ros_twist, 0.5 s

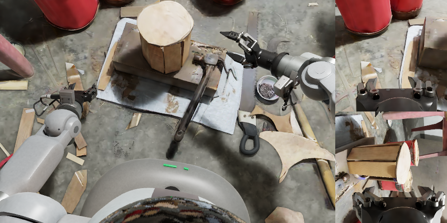R 574 -53 376, 38 83 -42, 18 38 91, 95. L 426 409 117, 66 16 -73, 20 -98 -3, 70. Camera 118 19 1265, 23 5 -97, 22 -98 0

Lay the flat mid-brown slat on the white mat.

right_twist: {linear: {x: 0.000, y: -0.001, z: 0.000}, angular: {x: 0.00, y: 0.00, z: 0.00}}
right_gripper: {position: 0.096}
left_twist: {linear: {x: -0.004, y: 0.064, z: -0.073}, angular: {x: 0.00, y: 0.09, z: 0.37}}
left_gripper: {position: 0.070}
